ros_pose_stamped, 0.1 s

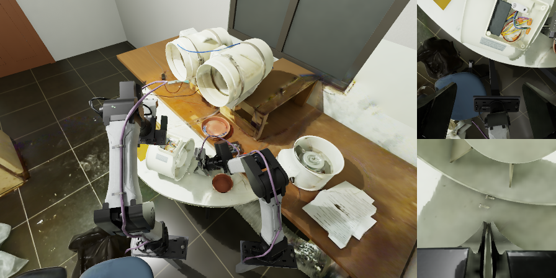R 337 107 -14, 2 90 -43, 100 -2 -1, 4. L 274 254 281, 46 0 -89, 2 -100 2, 87. Camera -120 34 827, 62 2 -78, 6 -100 2
right_pose: {position: {x: 0.3367, y: 0.1068, z: -0.0143}, orientation: {x: -0.607, y: -0.587, z: -0.379, w: 0.378}}
right_gripper: {position: 0.0040}
left_pose: {position: {x: 0.2740, y: 0.2545, z: 0.2812}, orientation: {x: 0.972, y: 0.012, z: 0.235, w: 0.005}}
left_gripper: {position: 0.0869}

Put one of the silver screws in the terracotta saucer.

right_pose: {position: {x: 0.3411, y: 0.1029, z: 0.0114}, orientation: {x: -0.595, y: -0.587, z: -0.402, w: 0.375}}
right_gripper: {position: 0.0000}
left_pose: {position: {x: 0.2739, y: 0.2544, z: 0.2813}, orientation: {x: 0.972, y: 0.012, z: 0.235, w: 0.005}}
left_gripper: {position: 0.0870}
